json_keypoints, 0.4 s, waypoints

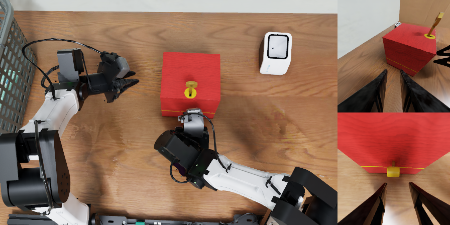R 287 -32 81, 78 -6 -62, -2 -100 7, 44. L 413 137 151, 38 -82 -42, -91 -42 0, 26. Camera 27 26 893, 35 1 -94, 0 -100 -1
{"right": {"points": [193.2, -25.2, 156.3, 287.2, -0.6, 79.0, 286.0, -64.3, 83.6]}, "left": {"points": [367.0, 236.0, 201.3, 392.1, 127.4, 151.2, 433.9, 146.8, 151.2]}}

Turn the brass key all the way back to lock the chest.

{"right": {"points": [211.8, -81.7, 246.8, 275.8, -20.5, 159.5, 305.6, -77.9, 165.2]}, "left": {"points": [366.7, 235.9, 201.0, 391.7, 127.2, 151.0, 433.3, 146.5, 150.9]}}
